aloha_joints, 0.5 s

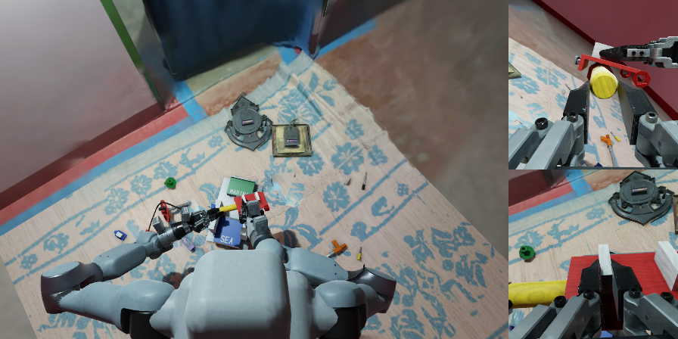R joints -54 56 -35 128 57 -20 63, 373 20 333, 75 29 -59, 26 -96 -14, 9. L joints 46 -27 47 -86 -90 -31 55, 335 112 316, 42 -90 7, -74 -30 60, 23. Camera 48 -24 1555, 35 0 -94, 0 -100 0
[0.801, -0.478, 0.814, -1.495, -1.579, -0.534, 0.966, 0.23, -0.942, 0.980, -0.618, 2.227, 1.002, -0.351, 1.092, 0.09]

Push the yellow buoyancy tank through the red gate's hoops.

[0.836, -0.518, 0.750, -1.503, -1.526, -0.503, 0.920, 0.00, -0.942, 0.980, -0.618, 2.227, 1.003, -0.351, 1.091, 0.00]
